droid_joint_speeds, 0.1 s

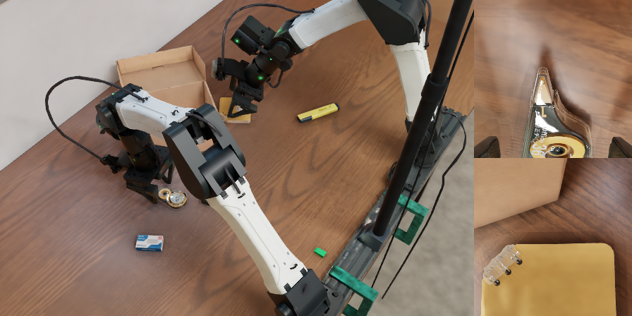R joints 12 115 71 -17 -12 -21, 450 -125 41, 43 30 -85, 58 -82 1, 90. L joints -10 143 121 -81 5 -21, 419 179 24, -23 -5 -97, 24 -97 -1, 57. Camera -117 601 956, 38 -50 -78, -80 -61 0

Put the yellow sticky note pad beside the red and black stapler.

[0.00, 0.02, -0.04, 0.08, 0.00, 0.00, 0.00, 0.00, -0.01, -0.09, 0.06, 0.00, 0.00, 0.37]
